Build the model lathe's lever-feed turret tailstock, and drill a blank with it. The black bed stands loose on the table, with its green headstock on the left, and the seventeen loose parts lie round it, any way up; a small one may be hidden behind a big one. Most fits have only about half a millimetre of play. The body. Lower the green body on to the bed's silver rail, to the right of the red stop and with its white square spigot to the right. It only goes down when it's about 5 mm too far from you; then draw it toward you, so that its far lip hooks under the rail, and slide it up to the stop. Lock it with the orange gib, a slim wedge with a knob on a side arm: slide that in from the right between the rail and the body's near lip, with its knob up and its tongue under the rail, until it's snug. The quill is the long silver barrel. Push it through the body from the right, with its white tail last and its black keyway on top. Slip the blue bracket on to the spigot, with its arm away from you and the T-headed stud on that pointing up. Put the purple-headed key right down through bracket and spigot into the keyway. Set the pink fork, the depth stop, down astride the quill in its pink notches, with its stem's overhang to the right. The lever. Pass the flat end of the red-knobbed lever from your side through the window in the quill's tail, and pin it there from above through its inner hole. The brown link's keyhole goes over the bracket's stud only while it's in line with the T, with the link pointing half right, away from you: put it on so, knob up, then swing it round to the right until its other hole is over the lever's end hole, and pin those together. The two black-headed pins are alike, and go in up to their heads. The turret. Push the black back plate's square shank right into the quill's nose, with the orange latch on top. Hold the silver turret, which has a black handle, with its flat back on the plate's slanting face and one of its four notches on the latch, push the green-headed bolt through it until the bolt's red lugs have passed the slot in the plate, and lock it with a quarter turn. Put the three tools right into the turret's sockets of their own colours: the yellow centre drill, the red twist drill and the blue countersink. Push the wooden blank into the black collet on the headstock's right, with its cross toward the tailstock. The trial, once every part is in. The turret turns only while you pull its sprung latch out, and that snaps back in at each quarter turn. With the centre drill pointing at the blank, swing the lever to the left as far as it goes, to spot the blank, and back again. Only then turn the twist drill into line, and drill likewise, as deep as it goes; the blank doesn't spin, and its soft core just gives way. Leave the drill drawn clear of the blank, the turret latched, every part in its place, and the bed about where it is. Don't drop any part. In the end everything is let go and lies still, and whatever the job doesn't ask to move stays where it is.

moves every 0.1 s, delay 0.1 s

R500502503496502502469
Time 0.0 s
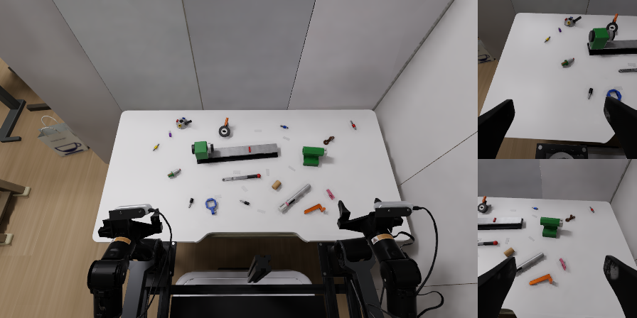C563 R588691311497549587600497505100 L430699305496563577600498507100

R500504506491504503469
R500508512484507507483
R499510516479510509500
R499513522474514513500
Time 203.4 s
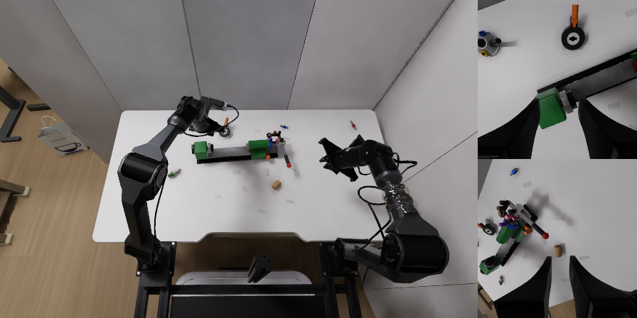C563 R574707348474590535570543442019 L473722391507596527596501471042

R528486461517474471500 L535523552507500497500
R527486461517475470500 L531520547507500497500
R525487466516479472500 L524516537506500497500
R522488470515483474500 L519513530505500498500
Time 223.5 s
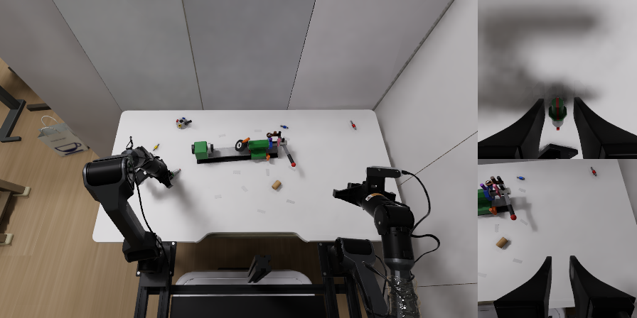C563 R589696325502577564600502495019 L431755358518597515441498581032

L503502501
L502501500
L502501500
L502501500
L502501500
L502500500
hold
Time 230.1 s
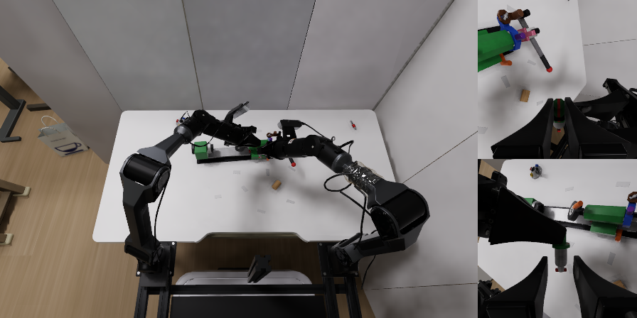C563 R522706360442574535581548533028 L520707367583556500555419482012

R494511503
R495508502
R497506501
R498505500
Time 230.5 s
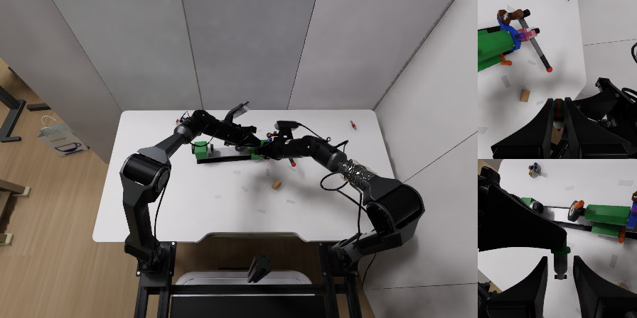C563 R520708361443574535582548533028 L520707367583556500555419482012

R498504500
R498504500
R498504500
R499503500
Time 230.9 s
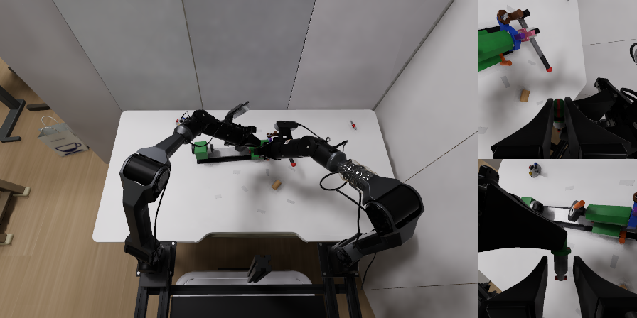C563 R520709361443574535581548533028 L520707367583556500555419482012

hold
hold
hold
R500500500500500500472
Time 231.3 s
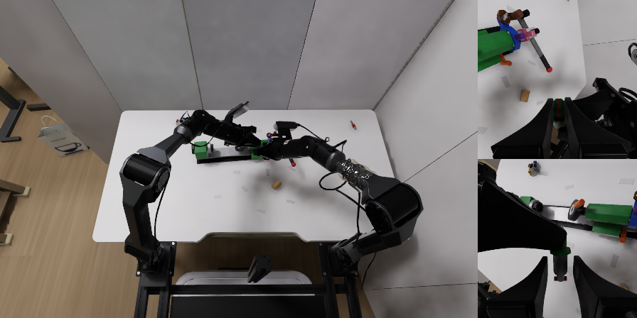C563 R519709361443575534582548533028 L520707367583556500555419482012

R500500500500500500472
R500501500500500500485
R500500500500500500486
R500500500500500500486
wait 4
L500500500500500500515
L500500500500501500515
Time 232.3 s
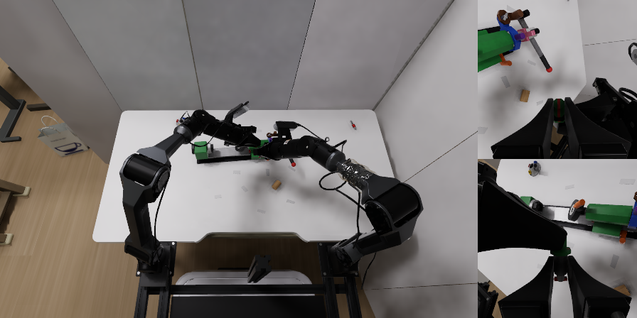C563 R519709361443575534582548533015 L520707368583556500555419482013

L500500500500500500512
hold
hold
hold
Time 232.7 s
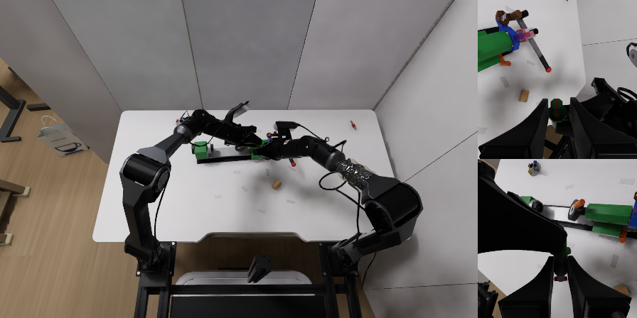C563 R519710361443575534582548533015 L520706367583556500555418482023

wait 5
L492496500
L484490501
R500504499501496498490 L470486495501500503500
R500508499502492495490 L458486488502500507500
R500516497504485491490 L443491476504499514500
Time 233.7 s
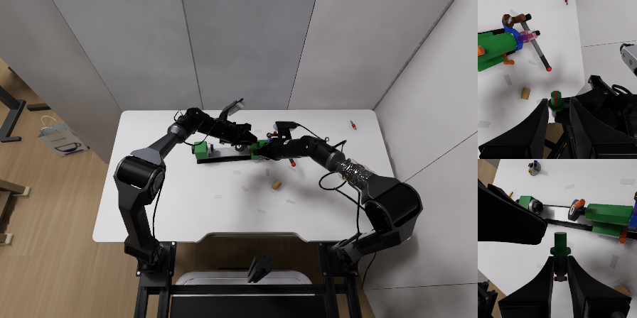C563 R519710361443575534581547534015 L516703368583556502555418483023

R500521495506479488490 L434496467506498519500
R500528493508471484490 L428499463508496523500
R501532492509466481490 L426501462509495524500
R501534492509463481490 L426502463511493524500
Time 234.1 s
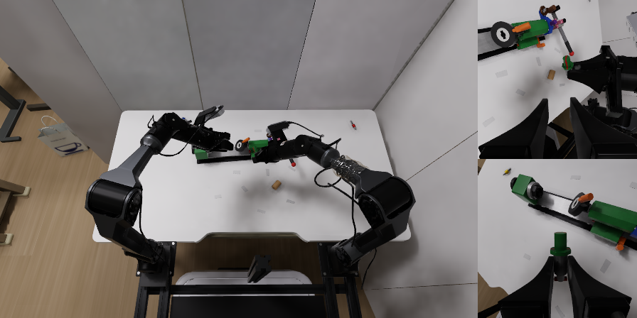C563 R519717360445580526576534556015 L492699357570571510571433479023

R501535491509461482490 L426502463512492524500
R501535490508460483490 L425502464514489524500
R501534489508459484490 L425501465515488524500
R501535489507459485490 L424501466517485524500
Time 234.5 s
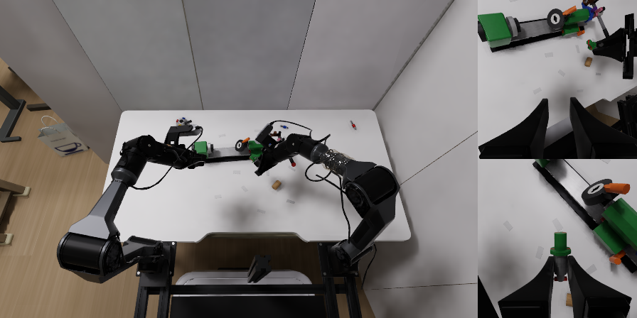C563 R518728358453587513550514585015 L468697343548584527588457479023

R501535490506458486490 L424500467519483524500
R501535490505458488490 L431499471518482522500
R502535489504458489490 L438498475517482520500
R502533490503461491490 L450498482514484516500
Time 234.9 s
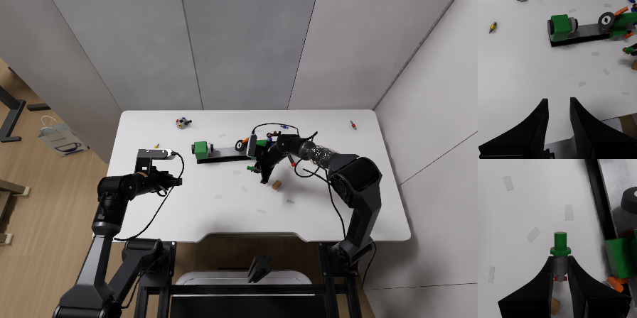C563 R518738357461592503514503599015 L447697331522585548597481488023

R503531490502465492490 L459498486512487513500
R503528491501473494490 L470497492509490509500
R503527492501480496490 L478498495506493507500
R503522494500488498490 L487498499504497505500
